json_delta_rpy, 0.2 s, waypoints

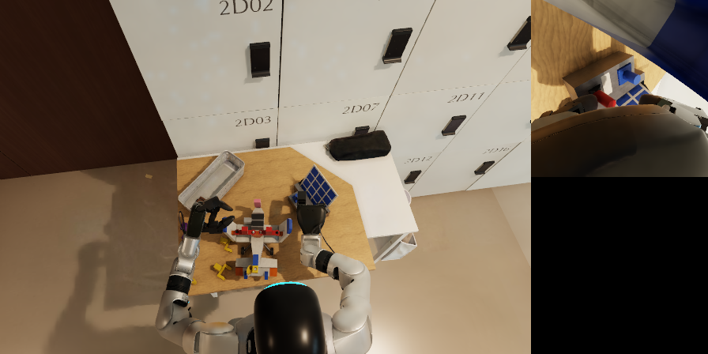R 405 -114 85, 70 6 -71, 68 23 69, 44, tips -31 56 132, -31 107 127, -56 43 54. L 320 108 261, 7 -100 1, 70 6 71, 16, tips 6 72 129, 2 93 130, 43 42 58. Camera -32 39 1115, 47 -3 -88, -7 -100 0

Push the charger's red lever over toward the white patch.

{"right": {"position": {"x": 8.7, "y": 2.4, "z": 4.8}, "rotation": {"roll": -0.2, "pitch": -0.6, "yaw": 0.1}, "grip": 0.52, "thumb": {"thumb_x": 0.0, "thumb_y": 0.1, "thumb_z": 0.0}, "index": {"index_x": 0.2, "index_y": -0.7, "index_z": -0.1}}, "left": {"position": {"x": 0.1, "y": 0.0, "z": -0.1}, "rotation": {"roll": 0.0, "pitch": -0.1, "yaw": 0.1}, "grip": 0.24, "thumb": {"thumb_x": -0.1, "thumb_y": 0.6, "thumb_z": -0.1}}}
